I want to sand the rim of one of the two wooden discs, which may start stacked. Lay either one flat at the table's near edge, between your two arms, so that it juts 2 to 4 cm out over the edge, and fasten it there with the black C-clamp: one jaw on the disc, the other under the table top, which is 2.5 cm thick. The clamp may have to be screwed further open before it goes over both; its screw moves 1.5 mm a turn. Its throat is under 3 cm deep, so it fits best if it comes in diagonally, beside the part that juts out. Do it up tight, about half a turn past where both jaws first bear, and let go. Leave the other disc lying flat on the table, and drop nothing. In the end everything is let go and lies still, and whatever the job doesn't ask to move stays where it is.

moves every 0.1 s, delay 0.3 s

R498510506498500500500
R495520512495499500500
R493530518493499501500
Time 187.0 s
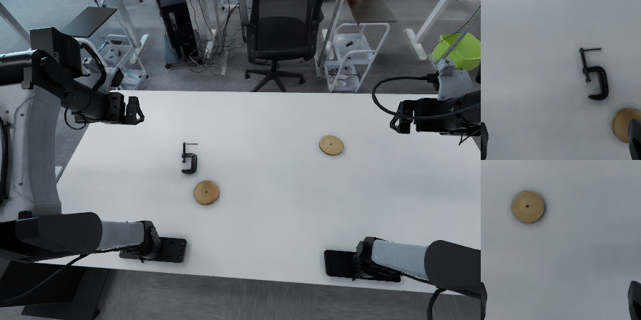C559 R594605334506587549599499489098 L415607350502589545600501493098

R492536521491500501500
R491537521491501501500
R494526515494501500500
R494526515494502500500
R494527517494501500500
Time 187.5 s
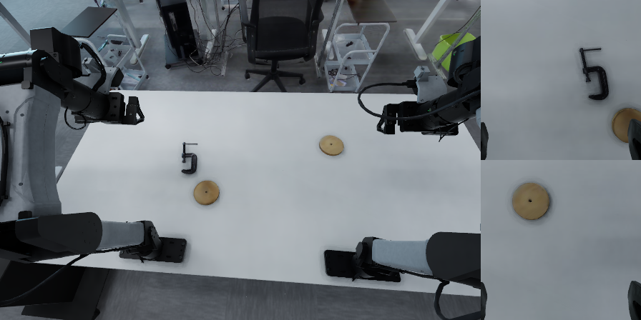C559 R591615340504591541600499493098 L415607350502589545600501493098

R491535521492501501500
R494528515493501500500
R493528515493501500500
R493528518494501500500
R491535521492501500500
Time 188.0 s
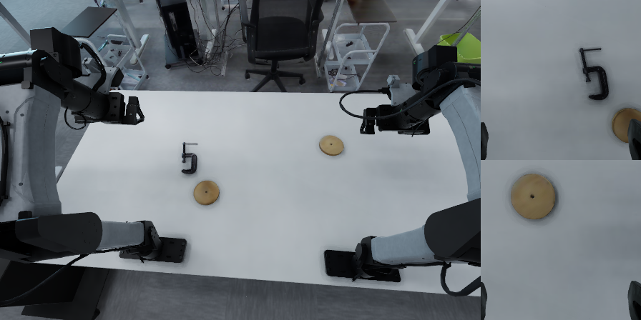C559 R588627347503595532600499494098 L415607350502589545600501493098

R493528515493501500500
R493527515493501500500
R493527519494501500500
R491533524493500500500
R493522521496500500500
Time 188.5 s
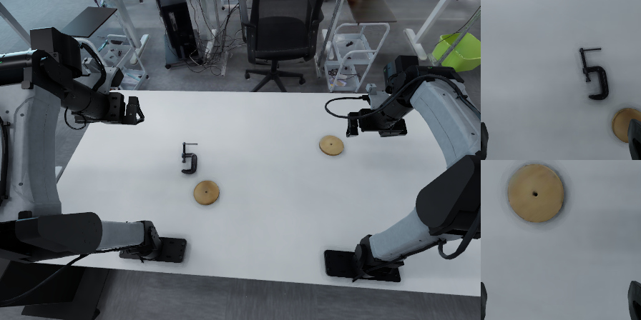C559 R586640353502598521600499496098 L415607350502589545600501493098

R493518523498500500500
R493517527499500500500
R491523530497500500500
R492520523497500500500
R493516521498501500500
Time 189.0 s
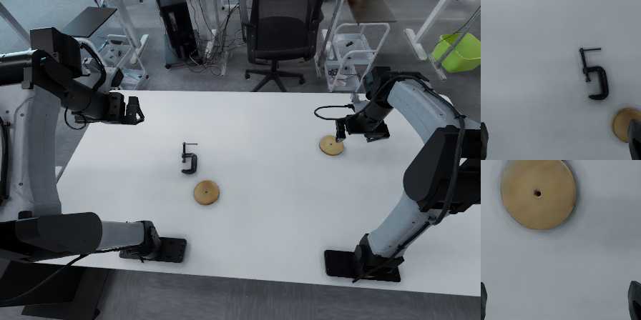C559 R583654359500600509600500497098 L415607350502589545600501493098

R494511521499501500500
R494510520499501500500
R494510516
R494508514499500500500
R495505513
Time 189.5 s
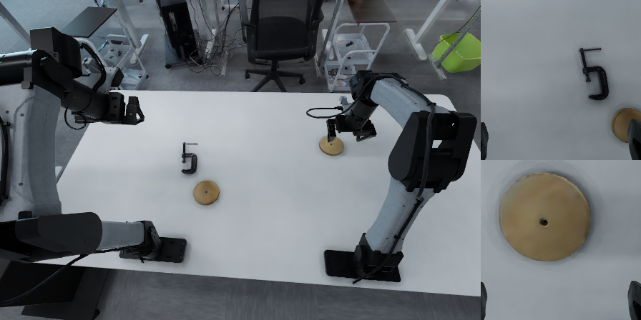C559 R581663366500600502600501498098 L415607350502589545600501493098

R495504513
R495503511500500500500
R495503512
R495504512500501500500
R496502510
